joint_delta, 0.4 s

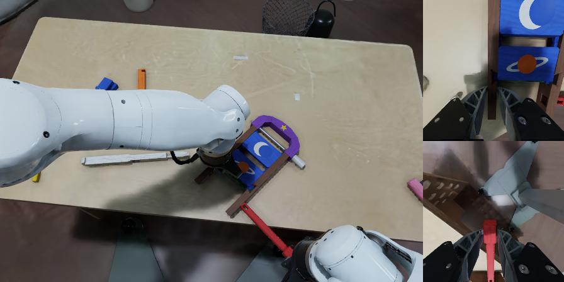R joints -10 -10 -29 -126 -114 -50 2, 260 -227 28, 9 14 -99, -79 61 2, 22. L joints 1 -87 32 -67 -146 51 38, 434 -24 25, 0 1 -100, -57 -82 -1, 16. Camera 181 -62 745, 41 7 -91, 17 -99 0

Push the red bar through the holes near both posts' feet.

R557467443507544511530478 L503499498500498501496484
